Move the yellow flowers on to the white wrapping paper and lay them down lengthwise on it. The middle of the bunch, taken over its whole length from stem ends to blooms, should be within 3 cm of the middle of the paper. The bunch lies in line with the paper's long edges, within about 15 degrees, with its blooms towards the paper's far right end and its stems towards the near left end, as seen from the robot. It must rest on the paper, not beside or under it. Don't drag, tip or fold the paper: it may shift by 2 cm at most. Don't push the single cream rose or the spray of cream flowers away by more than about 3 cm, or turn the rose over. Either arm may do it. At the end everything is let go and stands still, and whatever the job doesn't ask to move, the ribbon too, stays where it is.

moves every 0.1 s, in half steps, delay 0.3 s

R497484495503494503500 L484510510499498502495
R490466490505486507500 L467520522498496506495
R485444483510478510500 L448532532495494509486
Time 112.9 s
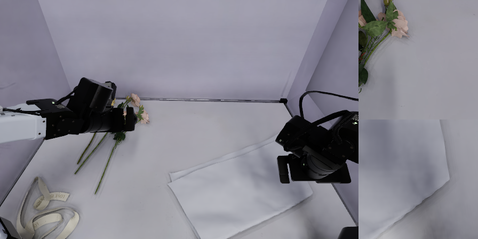C540 R589622340531586540595473485095 L458614383524562575597478487096

R481424479511472514500 L431544544494492513489
R480420481513472516500 L437544539496496515493
R478420479511472514500 L439542540497498513489
R481424476511470512500 L440538542500500513489
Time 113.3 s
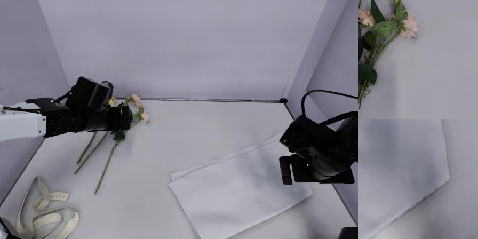C540 R589620338527586543596476489095 L453616386520564574598480491085

R481426476511470512500 L442534543500498513493
R481422476513470513500 L439536546500498513489
R482418475513470513500 L439538546500498513489
R481422476513472513500 L441534547500500513492
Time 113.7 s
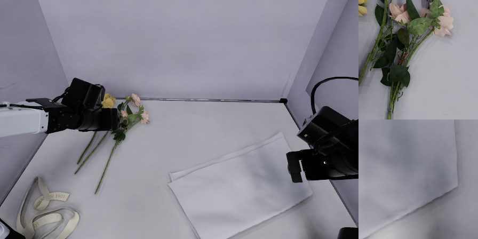C540 R586609336514585551599483501095 L442623392512568572599486497071

R481418476511470514500 L437534549500498513490
R482418475511470514500 L441530547500500513490
R485424477511472514500 L450520545502500510494
R485430477513474513500 L461506541506502508495
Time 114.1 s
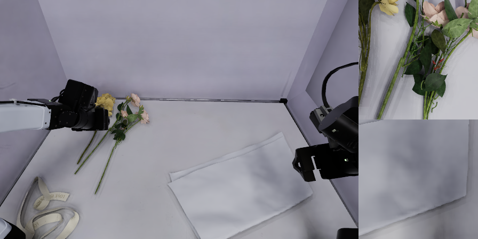C540 R582599332501582557598489514095 L432630398505571570600492501059

R488442480510478510500 L475494537509502505495
R488444483510480510500 L484486536510502503500
R493448489510484510500 L486484533510502503500
R494456492509488508500 L487484531509502502500
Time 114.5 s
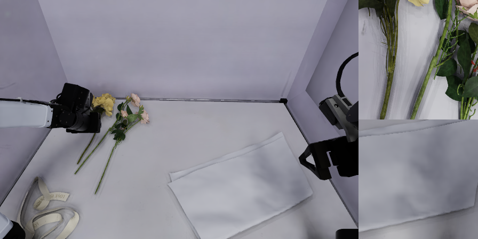C540 R580589329488579560596495527095 L424637401499574567600498504049

R495466496508492506500 L491480526509502502500
R494468495508492506500 L495478525509502502500
R496468499508494506500 L499478523510502500500
R493464499509494508500 L498478522508502499500
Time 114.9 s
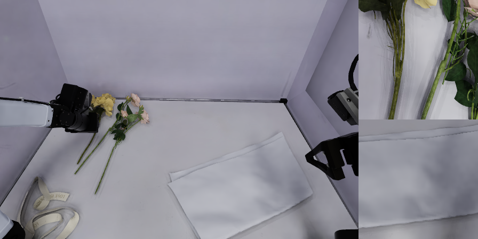C540 R579584327480577561594497534095 L422638403498574567600499504047

R494460501511494509500 L498480522508502499500
R494462501509494508500 L499480520508502499500
R496468505508496506500 L498480522507502501500
R498474506509500505500 L498480522507502501500
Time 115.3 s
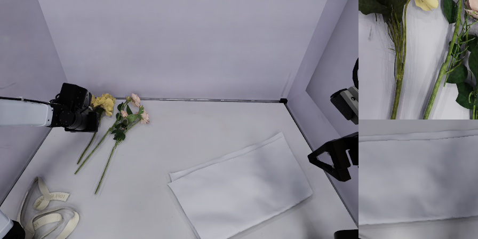C540 R578582325476576560592499538095 L421638403498574567600500503047

R498480506507500504500 L498480522507502501500
R498480506507500504500 L496482517507502501500
R498480509506502505500 L497484516507500501500
R498480509506502505500 L497484516507500501500
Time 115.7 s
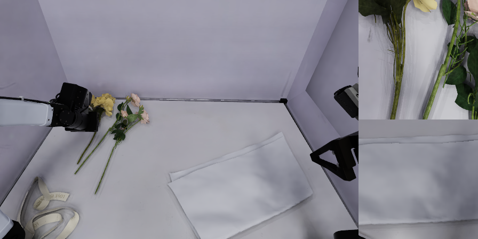C540 R578580325474575560591499540095 L422638404498574567600500503047

R498480509506502505500 L499486514507500501500
R496480507506502505500 L499486514507500501500
R496480507506502505500 L499486514507500501500
R496480507506502505500 L497486513506500499500
R496480507506502505500 L497486513506500499500
R496480507506502505500 L498488512
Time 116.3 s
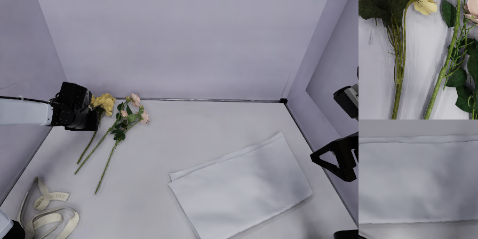C540 R578580325474575560591499541095 L421637404498573568600500503047

R496480507506502505500 L498490512
R498480509506502505500 L498490509
R498480509506502505500 L498490509
R499482507506502505500 L498490509
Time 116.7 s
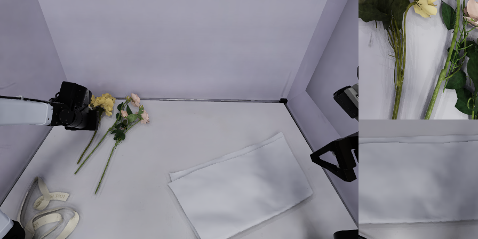C540 R578580325474575560591499541095 L421637405498573568600500503047

R498482506506502505500 L498490509
R498482506506502505500 L498490509
R498482506506502505500 L498492509
R499484507505502504500 L499494507
R498484506505502504500 L500496503
R498484506505502504500
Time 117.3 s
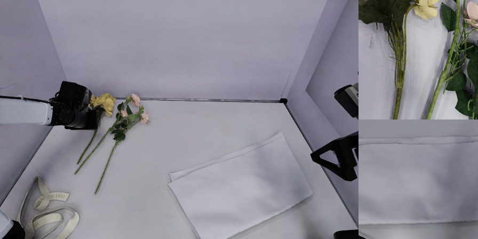C540 R578580325473575561591499541095 L421636405498572569600500503047

R496486505505502504500
R498486506505502504500
R499486507505502504500
R501486506505502504500
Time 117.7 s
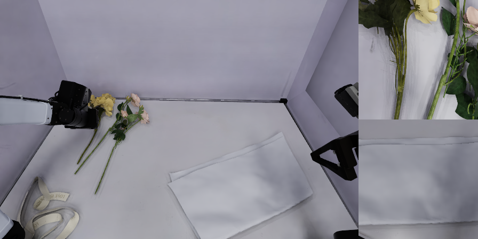C540 R578579325473575561591499541095 L421636406498572570600499503047

R499486504505502504500 L497516513
R498486506505502504500 L491530526
R498486506505502504500 L487546538500498500500
R499486504505502504500 L483554543
R499486504505502504500 L486550545503496500500
R501486506505502504500 L486542548
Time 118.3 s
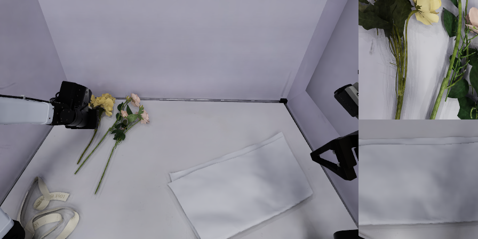C540 R578579325474575561591499541095 L420638408498572569600500503047

R499486507505502504500 L488540550506498499500
R498486506505502504500 L489542548506498499500
R498486506505502504500 L490544544
R498486506505502504500 L492546538
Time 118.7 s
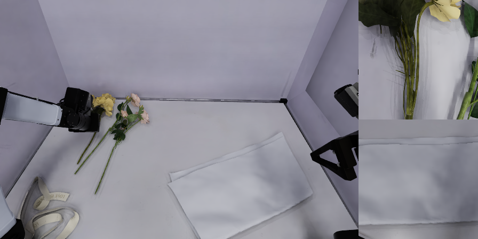C540 R578579325474575561591499541095 L417648414496573568600501506047

R498486506505502504500 L496542530
R498486506505502504500 L497538526
R498486506505502504500 L499530523
R499486507505502504500 L500524518
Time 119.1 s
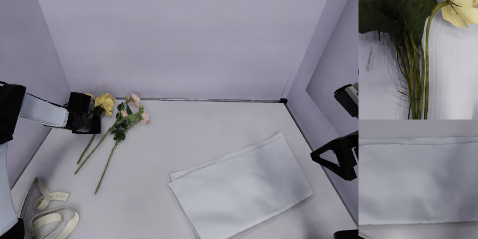C540 R578579325474575561591499541095 L415656420495573568600501507047

R498486506505502504500 L500516516
R499486504505502504500 L501512511
R499488504505502504500 L501506508
R501488506505502504500 L502504504
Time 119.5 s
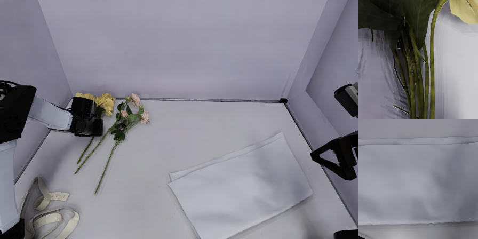C540 R578579325474575561591499541095 L415662422495572569600501507047

R499490504 L502502501501500498460
R499490504 L500502500501498498460
R499490504 L500502500500498500470
R499490504 L500504497498498499488
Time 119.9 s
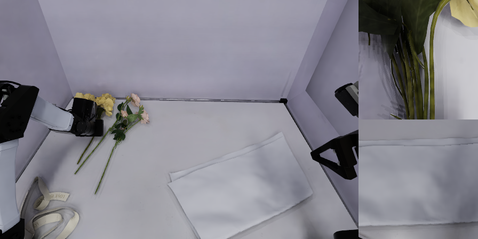C540 R578579325474575561591499541095 L415663424495572570600500507039

R499490504 L501504498498500499489
R499490504 L501504498498500499490
R499490504 L501504498
R499490504 L500478497
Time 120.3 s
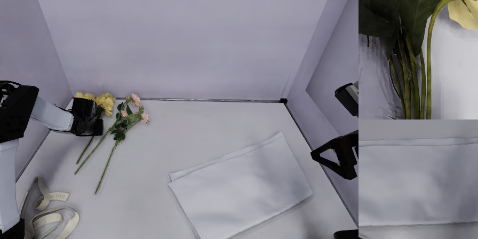C540 R578579325474575561591499541095 L415662424495571570600500507012

R497490503 L500452497
R497492503 L501410493
R497492503 L500368487
R497492503 L499336476
R497492503 L501324467
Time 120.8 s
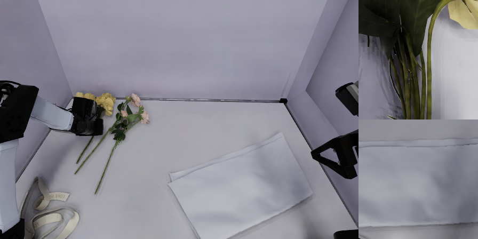C540 R578579325474574562591499541095 L415662424495572569600500507012

R497492503 L502358460
R497492503 L500400456
R497494503 L502452463493500499490
R496494502 L504482470492500501490
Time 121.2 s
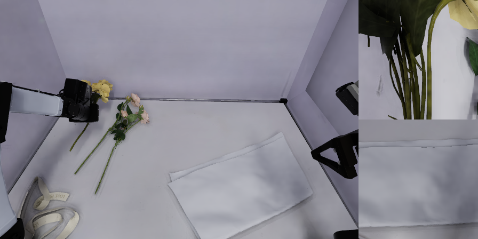C540 R578579325474574562591499541095 L415640423496570571600499506012

R497494503 L505490481
R497494503 L506484487
R497494503 L506480492
R496494502 L507478495
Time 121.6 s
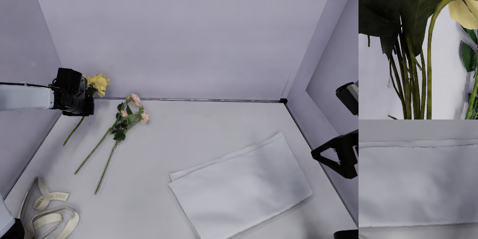C540 R578579325474574562591499541095 L414633419495572569600500507012

R496494502 L507476495
R497494503 L507476495
R497494503 L507476495
R497494503 L507476495
R496494502 L507476495
R497494503 L504476495
R497494503 L503476497
R497494503 L503476497
R496494502 L503474497
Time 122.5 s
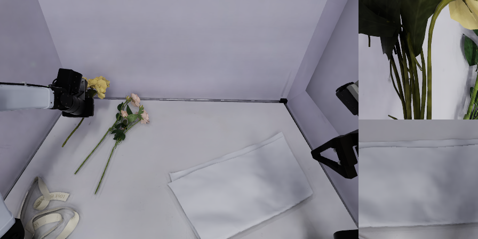C540 R578579325474574562591499541095 L414634418495573568600500507012

R496494502 L504474498
R496494502 L505474497
R497494503 L504474498
R497494503 L504474498
R497494503 L504474498
R496494502 L504474498
R496494502 L504474498
R496494502 L504476498
R497494503 L503484500
R497494503 L503494500
R497494503 L503502500
R496494502 L503506500
R496494502 L503506500
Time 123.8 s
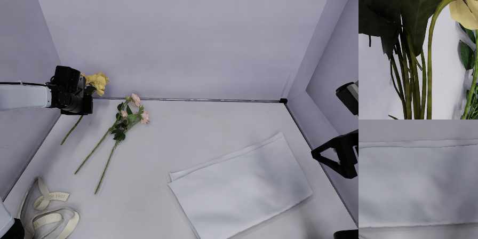C540 R578579325474574562591499541095 L414630418495571570600500507011

R496494502 L503504500
R497494503 L502504501
R497494503 L502504501
R497494503 L527506489498506499490
R496494502 L552508478498512499490
R496494502 L578510468498520499490
R496494502 L588516456497524500490
R497494503 L588526453497524500490
R497494503 L560528464497518500490
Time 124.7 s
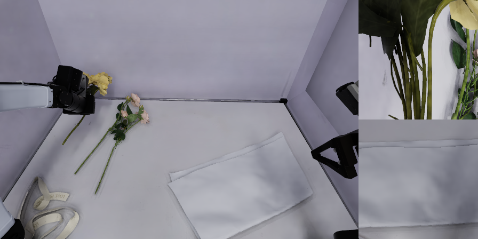C540 R578579325474574562591499541095 L419629417498571571600500503011

R497494503 L559526468497518500490
R496494502 L564522469498520499490
R496494502 L577520462500524500490
R496494502 L569520466500520500490
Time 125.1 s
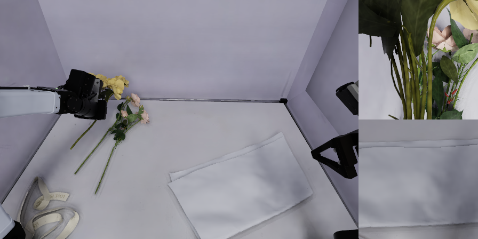C540 R578579325474574562591499541095 L432629411506571570600500491011

R497494503 L569520466499522502490
R496494502 L568522468499522502490
R496494502 L577524462499524502490
R496494502 L563524467499522502490
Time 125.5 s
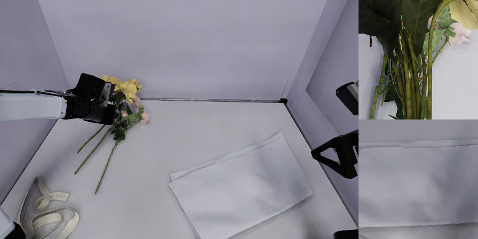C540 R578579325474574562591499541095 L443630406513571569598499481011

R497494503 L565524465499522502490
R497494503 L565524468499522502490
R497494503 L578524461499524502490
R496494502 L566526466499522502490
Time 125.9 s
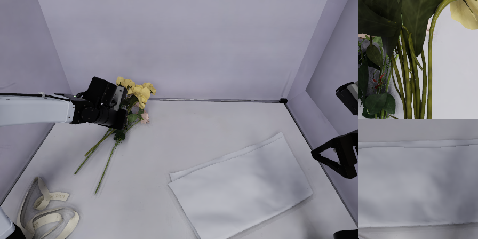C540 R578579325474574562591499541095 L454630401521571567596499471011

R496494502 L568528468499522502490
R496494502 L568530470499522502490
R497494503 L579532466497526503490
R496494502 L570534472497522503490
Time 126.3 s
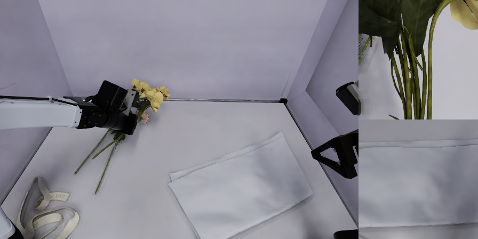C540 R578578325474574562591499541095 L465630396528571565592499461011

R496494502 L573536474497524503490
R497494500 L576534477497524503490
R499494502 L588530474499526502490
R499494502 L577526478499522502490
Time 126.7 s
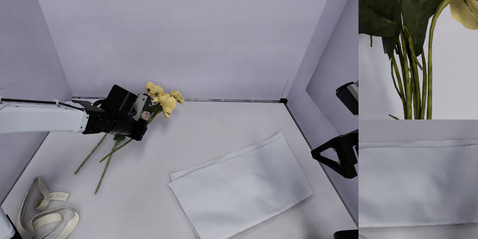C540 R578578325474574562591499541095 L474630390535571562588499452011

R497494503 L577528475499524502490
R497494503 L577530475499524504490
R499494502 L588532471499526504490
R497494500 L573534474499522504490
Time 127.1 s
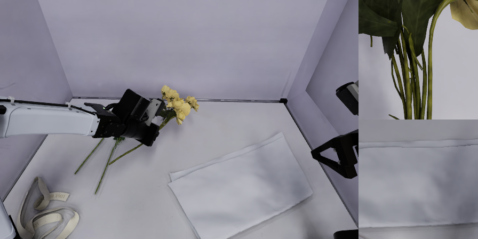C540 R578578325474574562591499541095 L485631385541571557582499443011

R496494502 L572536471497524503490
R499494502 L572536471496524505490
R499494502 L587534470499526504490
R499494502 L574536470499524504490
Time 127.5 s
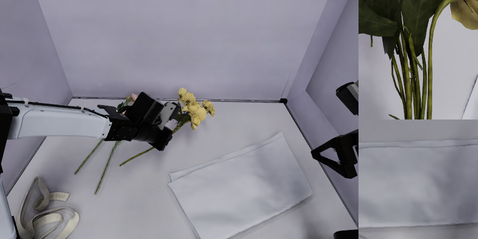C540 R578578325474574562591499540095 L497631381547570553576499435011

R499494502 L572542463496526507490
R499494502 L572544466495524506490
R499494502 L585542466495526506490
R499494502 L568542468496524507490
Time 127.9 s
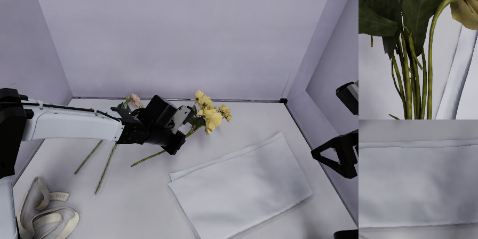C540 R578578325474574562591499540095 L508631377553569549569499427011

R499494502 L567546462495526509490
R499494502 L567550462495526509490
R499494502 L581548461495528509490
R499496502 L566550464495524509490
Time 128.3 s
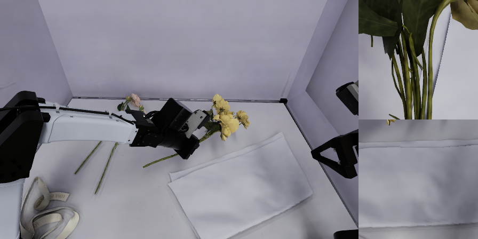C540 R578578325474574562591499540095 L519631372558569544561499421011

L565552458495526509490
L565554458495526509490
L578550458495528509490
L564552462495526509490
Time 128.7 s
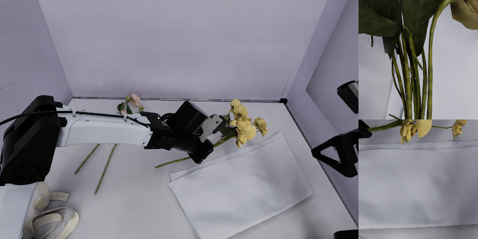C540 R578578325473573562592499540095 L530631368562569538552500415011

L564560457494526511490
L564566457494528511490
L570566459495528509490
L554566462494524511490
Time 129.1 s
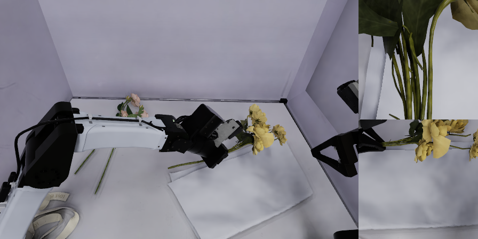C540 R578578325473573563592499540095 L541632363566568532543500410011

L533582465496518512490
L517586476496514512490
L513590485495512509490
L513588487496510507490
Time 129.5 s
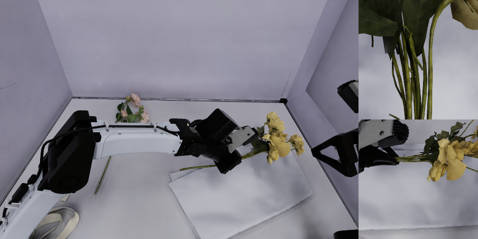C540 R578578325473573563592500540095 L551634359569568525534500406011

L514574489496510505490
L513566490497508503490
L512560489499508502490
L510562490499508502490
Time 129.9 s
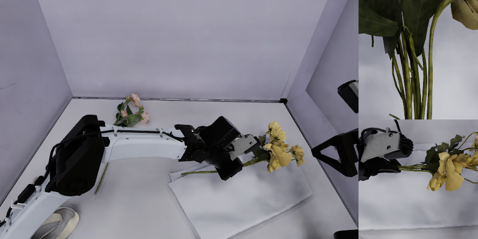C540 R578578325473573563592500540095 L552641357567571522532500405011

L509566489497508503490
L504576488496508505490
L503580487496506507490
L500576487496506507490
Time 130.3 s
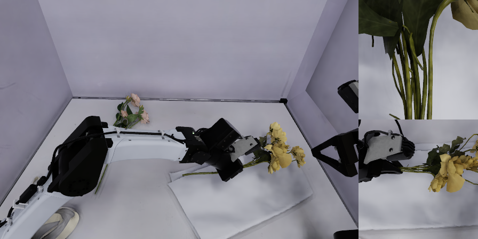C540 R578578325473573563592500540095 L553641357568570523531500405011

L500572487496506507490
L499566486496506507490
L497566487496506507490
L497568487496506507490
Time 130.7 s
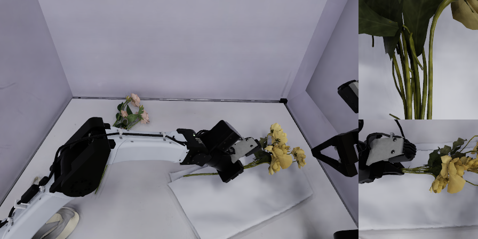C540 R578578325473573563592500540095 L554643357568570522531500405011

L497568487496506507490
L497566487496506507490
L497566487496506507490
L497566487496506507490
L497566487496506507490
